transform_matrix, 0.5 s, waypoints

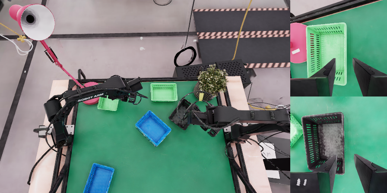R 74 -247 112, 27 9 -96, -64 -73 -25, 28. L 219 164 113, 33 20 -92, -12 -96 -25, 27. Camera -145 17 967, 38 0 -92, -2 -100 -1
right matrix: 0.718 -0.641 0.271 0.074 -0.682 -0.726 0.089 -0.247 0.139 -0.249 -0.959 0.112; gripper: 0.028
left matrix: 0.937 -0.124 0.327 0.219 -0.197 -0.960 0.200 0.164 0.289 -0.252 -0.924 0.113; gripper: 0.027

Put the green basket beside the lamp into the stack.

left matrix: 0.938 -0.124 0.324 0.225 -0.199 -0.958 0.208 0.169 0.284 -0.259 -0.923 0.066; gripper: 0.028
